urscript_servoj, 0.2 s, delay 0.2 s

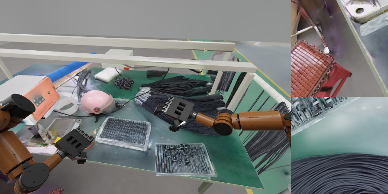R joints 148 -54 -1 69 -95 -33 -28, 628 -145 154, 14 4 -99, -93 -34 -15, 111, tips -94 -59 160, -148 -175 145, -124 -197 143, -38 -91 42, -19 -109 35. L joints -134 -63 29 101 40 -97 82, 504 399 14, -1 31 -95, 98 21 6, 41, tips -95 77 146, -106 123 137, -74 136 147, -37 90 43, -19 109 35. Torso joints 583. Base. Head 0 39. Camera 95 -1 787, 78 0 -63, 0 -100 0
servoj([2.5749, -0.9427, -0.0257, 1.2078, -1.6601, -0.5839, -0.4851]) # right
rq_move(67) # right
set_thumb([-0.094, -0.059, 0.160]) # right
set_index([-0.148, -0.175, 0.145]) # right
set_middle([-0.124, -0.197, 0.143]) # right
set_ring([-0.038, -0.091, 0.042]) # right
set_little([-0.019, -0.109, 0.035]) # right
servoj([-2.3453, -1.0920, 0.4984, 1.7605, 0.7003, -1.6880, 1.4336]) # left
rq_move(185) # left
set_thumb([-0.095, 0.077, 0.146]) # left
set_index([-0.106, 0.123, 0.137]) # left
set_middle([-0.074, 0.136, 0.147]) # left
set_ring([-0.037, 0.090, 0.043]) # left
set_little([-0.019, 0.109, 0.035]) # left
set_torso([0.583])
set_base([0.000, 0.000, 0.0000])
set_head([0.0005, 0.6852])

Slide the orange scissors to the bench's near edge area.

rq_move(68) # right
set_thumb([-0.093, -0.058, 0.160]) # right
set_index([-0.147, -0.174, 0.146]) # right
set_little([-0.019, -0.109, 0.034]) # right
servoj([-2.3377, -1.0953, 0.5173, 1.8100, 0.7127, -1.7242, 1.4524]) # left
rq_move(187) # left
set_thumb([-0.094, 0.076, 0.146]) # left
set_index([-0.101, 0.119, 0.142]) # left
set_middle([-0.074, 0.136, 0.148]) # left
set_ring([-0.037, 0.091, 0.043]) # left
set_little([-0.019, 0.110, 0.034]) # left
set_base([0.000, 0.000, 0.0002])
